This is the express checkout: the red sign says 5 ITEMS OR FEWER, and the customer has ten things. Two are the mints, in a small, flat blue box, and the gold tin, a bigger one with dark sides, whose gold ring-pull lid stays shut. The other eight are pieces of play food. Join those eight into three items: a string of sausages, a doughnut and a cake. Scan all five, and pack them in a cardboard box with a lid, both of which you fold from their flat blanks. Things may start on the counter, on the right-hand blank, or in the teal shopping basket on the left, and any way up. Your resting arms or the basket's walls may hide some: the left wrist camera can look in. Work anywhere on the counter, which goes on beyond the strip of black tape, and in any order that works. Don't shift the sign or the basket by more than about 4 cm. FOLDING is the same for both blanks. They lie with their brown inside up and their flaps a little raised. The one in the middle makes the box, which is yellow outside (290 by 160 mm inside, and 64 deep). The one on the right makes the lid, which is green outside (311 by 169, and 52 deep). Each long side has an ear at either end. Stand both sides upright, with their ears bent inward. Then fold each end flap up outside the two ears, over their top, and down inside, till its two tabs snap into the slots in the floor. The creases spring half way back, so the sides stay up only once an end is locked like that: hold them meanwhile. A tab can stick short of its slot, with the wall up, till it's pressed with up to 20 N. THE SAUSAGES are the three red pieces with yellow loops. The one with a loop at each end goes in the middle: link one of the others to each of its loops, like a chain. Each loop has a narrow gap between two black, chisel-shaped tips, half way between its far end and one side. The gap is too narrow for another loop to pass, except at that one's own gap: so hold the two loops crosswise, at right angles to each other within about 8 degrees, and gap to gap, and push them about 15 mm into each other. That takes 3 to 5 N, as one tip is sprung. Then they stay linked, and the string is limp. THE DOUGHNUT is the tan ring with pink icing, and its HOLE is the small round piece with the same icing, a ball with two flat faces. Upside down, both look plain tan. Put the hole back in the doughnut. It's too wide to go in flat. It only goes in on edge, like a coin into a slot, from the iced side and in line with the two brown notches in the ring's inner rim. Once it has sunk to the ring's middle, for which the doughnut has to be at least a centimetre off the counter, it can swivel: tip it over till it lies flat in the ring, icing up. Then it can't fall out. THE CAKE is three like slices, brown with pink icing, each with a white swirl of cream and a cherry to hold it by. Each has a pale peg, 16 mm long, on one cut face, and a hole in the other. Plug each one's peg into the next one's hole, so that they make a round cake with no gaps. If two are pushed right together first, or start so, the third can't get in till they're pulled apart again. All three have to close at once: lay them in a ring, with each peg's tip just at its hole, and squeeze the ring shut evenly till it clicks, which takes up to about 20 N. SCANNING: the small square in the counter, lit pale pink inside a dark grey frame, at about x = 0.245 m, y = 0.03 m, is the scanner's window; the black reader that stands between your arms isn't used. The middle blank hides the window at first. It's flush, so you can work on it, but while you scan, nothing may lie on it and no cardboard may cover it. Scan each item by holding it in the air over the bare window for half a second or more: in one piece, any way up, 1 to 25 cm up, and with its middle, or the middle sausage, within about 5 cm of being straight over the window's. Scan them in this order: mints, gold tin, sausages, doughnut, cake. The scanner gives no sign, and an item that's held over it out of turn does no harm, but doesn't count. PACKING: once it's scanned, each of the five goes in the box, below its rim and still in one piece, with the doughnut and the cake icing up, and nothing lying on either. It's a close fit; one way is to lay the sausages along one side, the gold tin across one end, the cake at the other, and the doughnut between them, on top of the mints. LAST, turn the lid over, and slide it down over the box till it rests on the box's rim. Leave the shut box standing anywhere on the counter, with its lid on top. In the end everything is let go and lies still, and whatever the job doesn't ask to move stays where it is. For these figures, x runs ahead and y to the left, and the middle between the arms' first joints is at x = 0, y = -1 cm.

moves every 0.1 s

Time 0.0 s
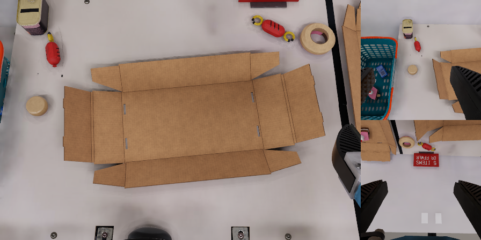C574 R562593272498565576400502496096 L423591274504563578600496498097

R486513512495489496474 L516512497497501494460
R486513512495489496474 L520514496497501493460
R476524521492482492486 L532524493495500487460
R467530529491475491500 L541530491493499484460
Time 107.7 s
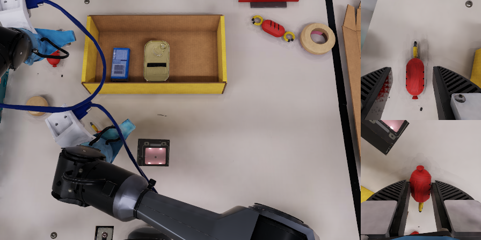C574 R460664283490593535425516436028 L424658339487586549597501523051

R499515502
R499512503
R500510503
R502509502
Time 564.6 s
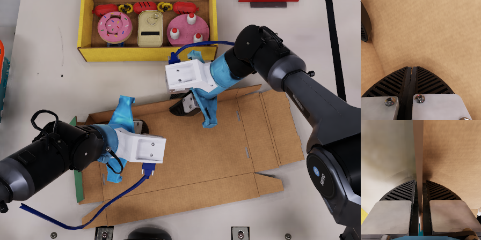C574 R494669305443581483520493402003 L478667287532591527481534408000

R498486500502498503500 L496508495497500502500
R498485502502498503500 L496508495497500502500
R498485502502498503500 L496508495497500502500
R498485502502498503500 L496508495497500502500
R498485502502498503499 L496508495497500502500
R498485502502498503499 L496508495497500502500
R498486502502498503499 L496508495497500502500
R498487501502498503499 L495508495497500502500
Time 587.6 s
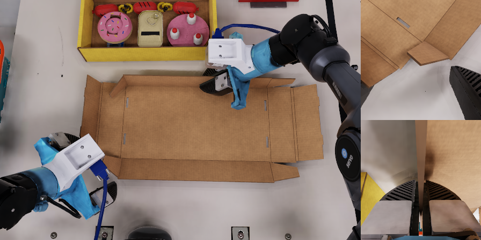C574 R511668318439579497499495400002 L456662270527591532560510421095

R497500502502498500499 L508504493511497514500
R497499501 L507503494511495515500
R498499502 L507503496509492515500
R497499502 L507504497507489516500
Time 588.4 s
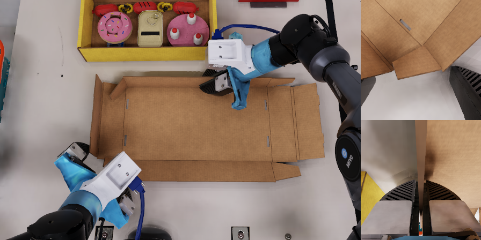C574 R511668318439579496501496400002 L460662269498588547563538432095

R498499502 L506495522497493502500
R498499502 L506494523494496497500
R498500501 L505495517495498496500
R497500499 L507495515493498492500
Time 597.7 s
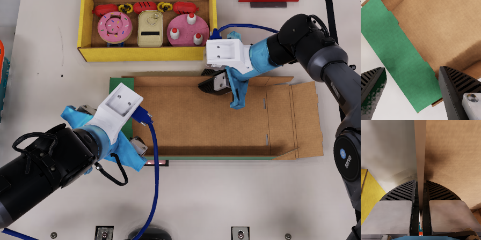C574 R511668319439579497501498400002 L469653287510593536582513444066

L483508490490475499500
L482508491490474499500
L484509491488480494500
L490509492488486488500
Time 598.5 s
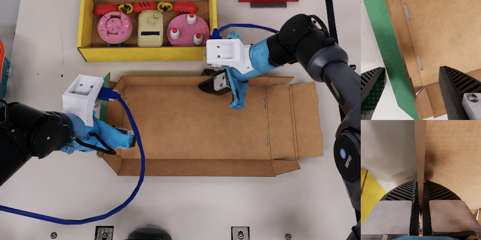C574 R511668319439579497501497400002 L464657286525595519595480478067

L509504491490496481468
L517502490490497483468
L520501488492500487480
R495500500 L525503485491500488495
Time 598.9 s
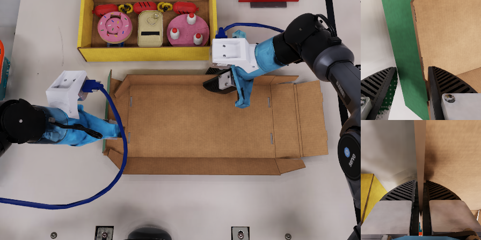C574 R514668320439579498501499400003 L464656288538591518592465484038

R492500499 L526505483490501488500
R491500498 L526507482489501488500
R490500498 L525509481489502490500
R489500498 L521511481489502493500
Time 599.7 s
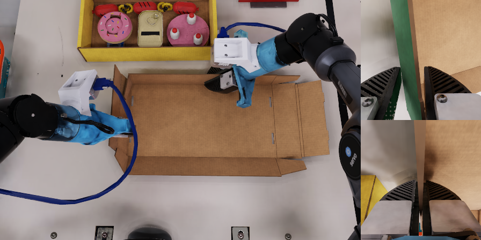C574 R514668320439579499500499400002 L471657288540591514592461491028

R489500498 L504509490494495521500
R489500498 L502510491494494522500
R489500498 L500509492494494523500
R489500498 L498507492495496516500
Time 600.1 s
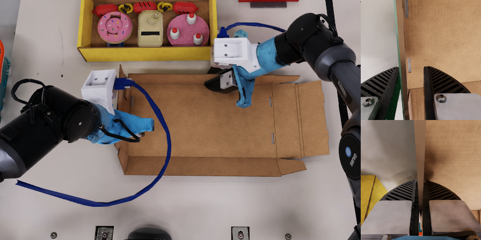C574 R514668320439579499500498400002 L472659288517598513599483498027

R489500498 L498505492496498509500
R489500498 L498504492497499504500
R489499498 L499503492497500503500
R489500498 L499503492497501502500
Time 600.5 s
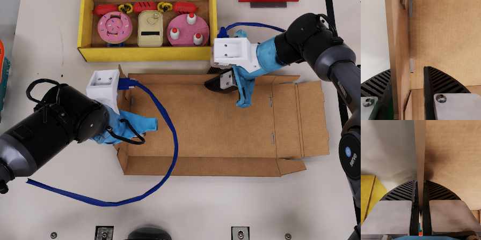C574 R514668320439579499500498400002 L472660288513598513599487500027

R489500498 L499503491497501502500
R489500498 L500503492497501502500
R489500498 L500503492497501502500
R489500498 L500503492497501501500
R489500498 L500502492497501501500
R489500498 L500503492497501501500
R489500498 L499503492497501501500
R489500498 L500503492497501501500
R489500498 L500499491500503505540
R489500498 L500496490504505508540
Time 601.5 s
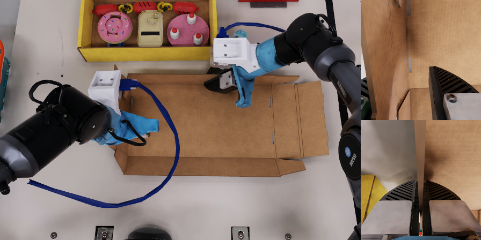C574 R513668320439579498500498400002 L472660288511598514599489499050

R490500498 L499493489506506510534
R493499499 L496490490507506511515
R496499500 L490489487508511507526
L483491484508516503522
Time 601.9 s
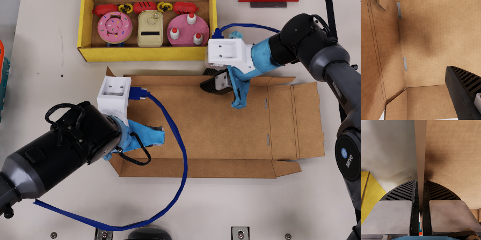C574 R512668319439579498500497400002 L472657285505597522599497489089

L479494481509520501512
L480496481509522501500
L481497482509523501500
L483498482508523501500
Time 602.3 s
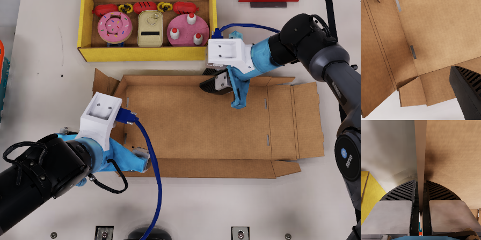C574 R511668319439579498500497400002 L467655279512595530594499466095

L485499481506524501500
L487501480503522500500
L491501484501516500500
L493502485501514501500
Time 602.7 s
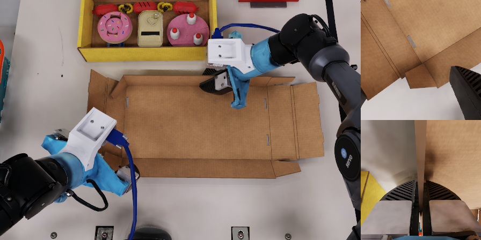C574 R511668319439579498500497400002 L463655275520593531584500445095

L493502487501513501500
L493503487501513501500
L494503488501511501500
L494503488501512502500
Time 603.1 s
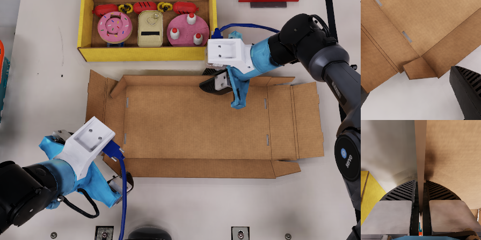C574 R511668319439579498500497400002 L462655272523592530576502435095

L493503488501513503500
L492503488502515504500
L494503490501510503500
L495503492500506502500
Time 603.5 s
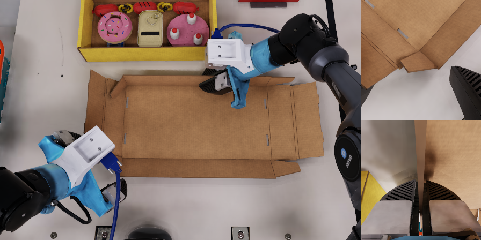C574 R511668319439579498500497400002 L461655270525592530566507425095

L496503493
L497503494
L497503494
L497502494
L497502494
L497503494
L497503494
L497502494
L497502494
L497502494
L497502494
L497502494
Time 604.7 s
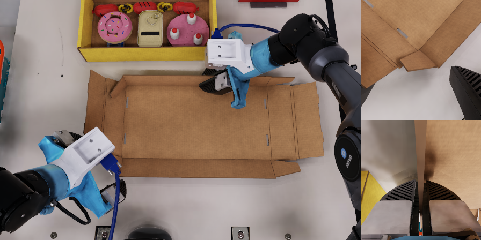C574 R511668319439579498500497400002 L460655270525592530566507425095

L497506494503500504500
L497510495507500509500
L497512497511500513500
L496512500513500514500
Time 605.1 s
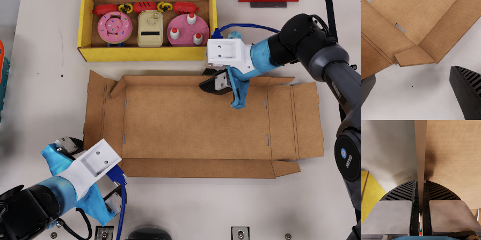C574 R511668319439579498500497400002 L460658268517591537564519425095

L496513501513499514500
L496514500513499515500
L495510500509499511500
L494506502505499507500
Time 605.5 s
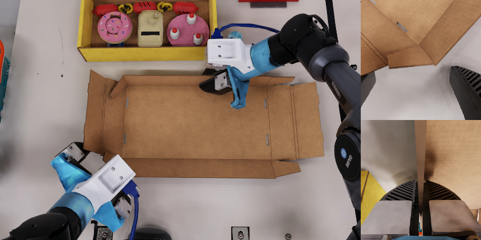C574 R511668319439579498500497400002 L460661268507587548561535429095

L498502508500494507500
L502502514497488509500
L506497521496489507500
L508494524496492503500
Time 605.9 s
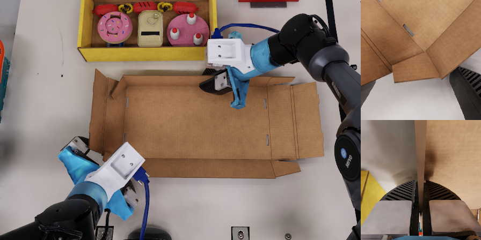C574 R511668319439579498500498400002 L461661272496589546566537434095

L506493521493495497500
L506493517490496492500
R500500496 L507493520490498489500
R500501495 L509493525492499489500
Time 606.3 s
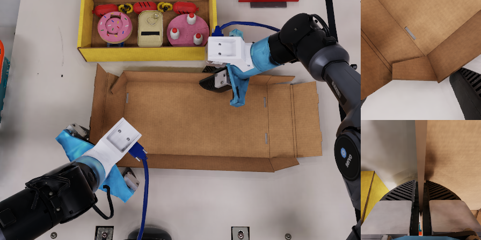C574 R511668321439579500498499400002 L461660277500594534571524434095

R500500495 L509494531494500490500
R500500494 L509494534495501490500
R500500494 L516494526501501496500
R500501494 L523492517507501502500
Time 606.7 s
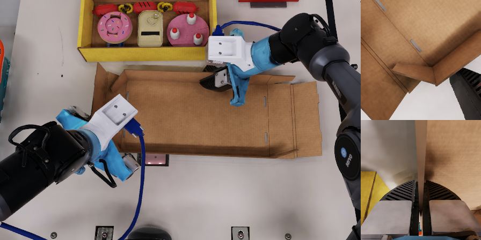C574 R512668321439579501498499400002 L463659283505596527572515432095

R499501493499497500499 L529490512511499506500
R499500493499497500499 L532489511513499507500
R499500493499497500499 L535490510510499503500
R498500492499497500499 L539491510507500498500
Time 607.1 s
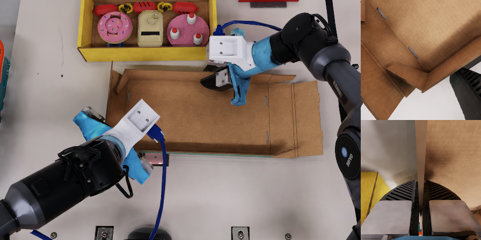C574 R512668321439579501498499400002 L468658283493594534569529434096

R498500492498497500499 L541494507501500490500
R497501492498497500499 L543498504497501484500
R497500491498497500499 L535497502494507482492
R497500491498497500499 L525496500491512482492
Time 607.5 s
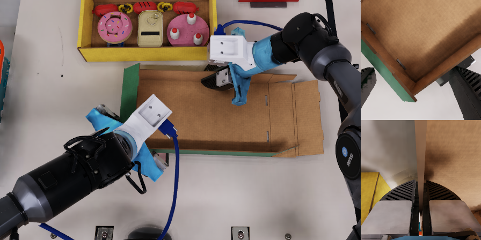C574 R512668322439579501498500400002 L475657284504595530571519432092

R496501491498497500499 L514496497490515483495
R496500491498497500499 L512496494490517483500
R496500491498497500499 L511496492490518484500
R496501491498497500499 L510496491490519485500
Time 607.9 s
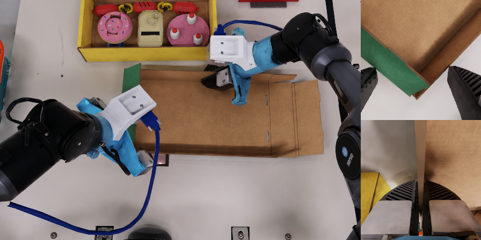C574 R512668322439579501498500400002 L474654283523596516562498422090

R496501491498497500499 L509498492492521489467
R496500491498497500499 L507500494494523493467
R496501491498497500499 L504503493495525497480
R497501492498498500499 L498507492493524500500
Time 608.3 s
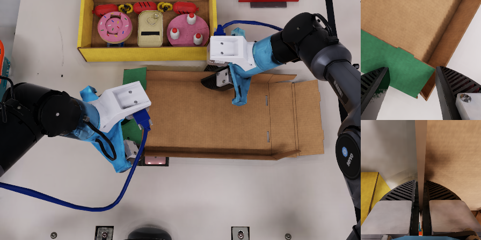C574 R512668321439579501498500400002 L474652284534594507542491410058

R497500492498498500499 L495507493493523501500
R496501492498498500499 L494508493493523501500
R496501492498498500499 L493508494493523501500
R497501492498498500499 L492508494493523501500
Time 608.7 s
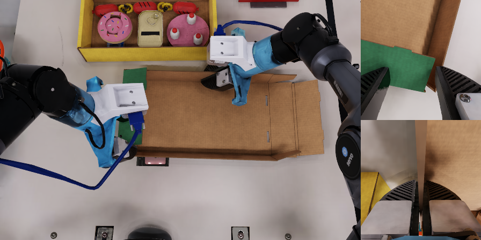C574 R512668321439579501498500400002 L473652284534594497522489403057

R497500492498498500499 L493509497499520502478
R496501492498498500499 L494511499505517502478
R496501492498498500499 L495511499508516502488
R497500492 L495512499510516503500
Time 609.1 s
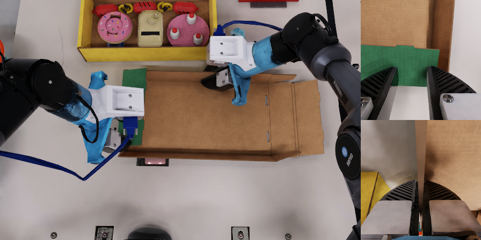C574 R512668321439579501499500400002 L471652286534594497501496400036

R497501492 L496511497507511503500
R497501492 L497510496503507503500
R497501492 L497510495500504503500
R497500492 L497511495499503503500
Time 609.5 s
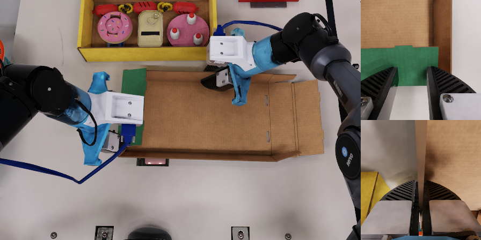C574 R512668321439579501499500400002 L470653286533594500495502400036

R497501492 L497511495498502503500
R497501492 L497510495498502503500
R497501492 L497510495498502503500
R497500492 L497511495498502503500
R497501492 L497511495498502503500
R497501492 L497510495498502503500
R497500492 L497511495498502503500
R497501492 L497511495498502503500
R497501492 L497511495498502503500
R497501492 L497510495498502503500
R497501492 L497510495498502503500
R497501492 L497510495498502502500
R497501493 L497510495498501502500
R499500497499499500499 L498507495495497502504
R500500501500500500499 L500503495492492502500
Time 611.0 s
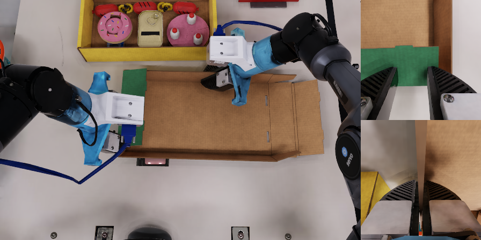C574 R512668321439579501499500400002 L470653287533594501496502400038

L501504492493487502516
L503504490495484502514
L505504486497485501521
R503500502 L505504483498487501515
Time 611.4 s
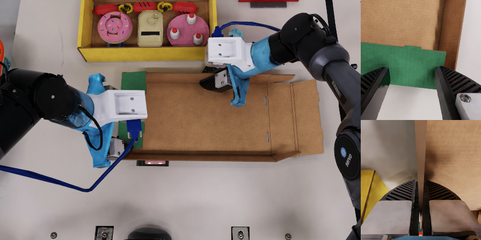C574 R511668321439579500500500400002 L471652286532595505512501401061

R503500503 L505505481497489501521
R503500503 L505506480496491501515
R503500503 L504506481497493501521
R503500503 L503504483497494501515
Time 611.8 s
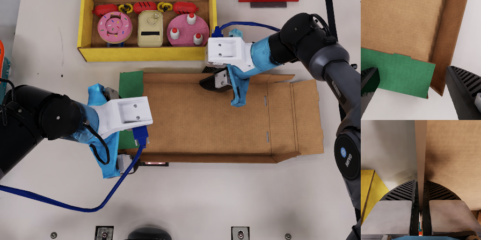C574 R511668320439579500500500400002 L473653283531595508522501402088

R503500503 L502504486497496501508
R503500503 L501504489497498501500
R502500503 L500506490502499503500
R502500503 L500508490507500505500
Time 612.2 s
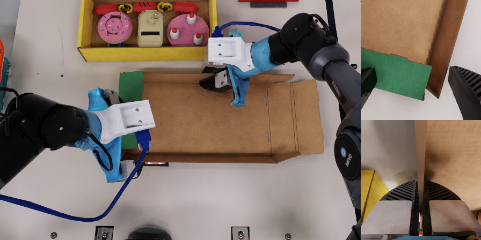C574 R511668320439579500500500400002 L474653282530595513524505403092

R502500502 L499510491511499506500
R502500502 L499511492512499507500
R502500502 L499511492512499507500
R502500502 L498512493512499507500
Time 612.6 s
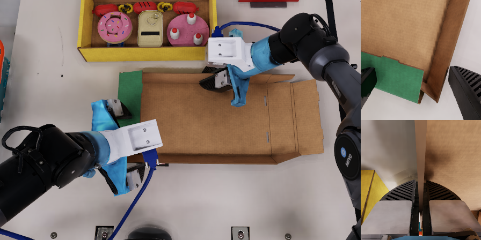C574 R511668321439579500500500400002 L475655281524593528523522405092

R502500502 L498510499509495506492
R501500502 L497507503505491506492
L497505505502487505484
L498504507502484505488
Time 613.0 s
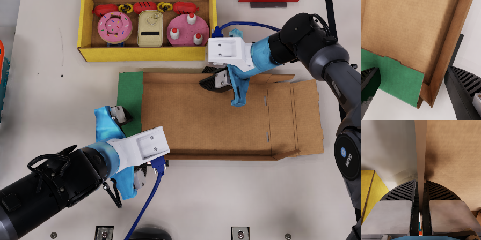C574 R511668321439579500500500400002 L475656282517591537529532410079

L498503508500483505484
L498501510499482505488
L498500512498480504484
L499499514498478503489
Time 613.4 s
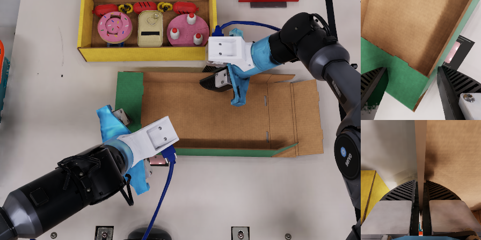C574 R512668321439579500499499400002 L475657284505592538543532416060

L500498511499484501494
L500499508500490500500
L501499506501495500500
L501498506501497499500
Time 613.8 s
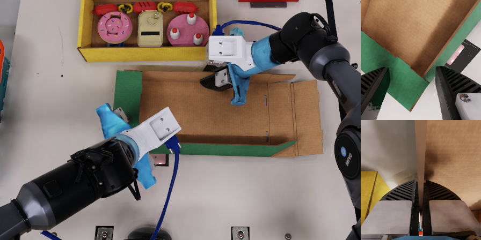C574 R512668321439579500499499400002 L475657284500593537550532419057

L504499507499501498495
L507500508497505497495
L508500508497506497500
L511501507496508495494
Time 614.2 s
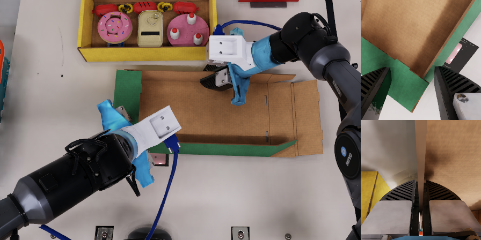C574 R512668321439579501498499400002 L475657285503594534545529415053

L513502507495509495495
L514503507495509494500
L512503506496505495500
L510504506498502496500
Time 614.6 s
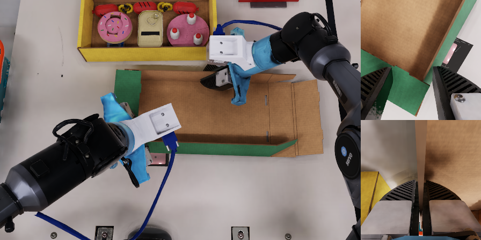C574 R512668322439579501498500400002 L477656285509596528537523410050

L509504505
L508504505
L508504505
L508504505
L508504505
L508504505
L508504505
L508504505
L508504505
L508504505
L508504505
L508504505
L508504505
L506504502498503497505
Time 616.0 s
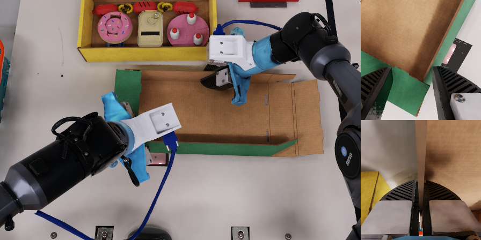C574 R512668322439579501498500400002 L477656285510596527537522410051

L504503500496508496505
L501503496495512495513
L497503493494514496511
L496502493491512495505
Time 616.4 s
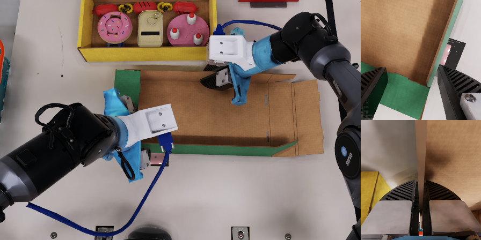C574 R512668322439579501498500400002 L477656285518596522526517405064

L495502493488511494500
L494501493486510494500
L495501492484510494500
L495501492483509495500
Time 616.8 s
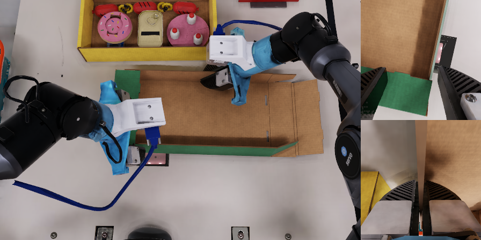C574 R512668322439579501498500400002 L476654285528596508515504401064

L496502492483509495500
L495503495487513497486
L494505499491518500486
L494506500494521501483
